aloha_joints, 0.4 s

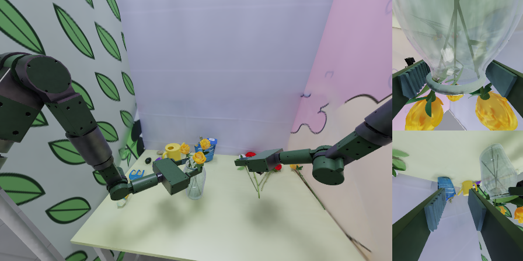R joints 51 94 -78 -119 -42 36 23, 599 -194 189, 60 58 -55, -62 77 14, 34. L joints -47 101 82 -124 39 74 -9, 590 12 177, 62 -77 -15, 78 63 0, 77. Torso joints 543. Base. Camera 127 -1 557, 91 0 -42, 0 -100 0
[-0.815, 1.763, 1.423, -2.161, 0.685, 1.283, -0.159, 0.90, 0.889, 1.639, -1.357, -2.082, -0.741, 0.636, 0.393, 0.40, 0.543, 0.000, 0.000, 0.000]

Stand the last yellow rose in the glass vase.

[-0.815, 1.763, 1.423, -2.161, 0.685, 1.283, -0.159, 0.76, 0.947, 1.679, -1.404, -1.965, -0.806, 0.134, 0.636, 0.40, 0.543, 0.000, 0.000, 0.000]
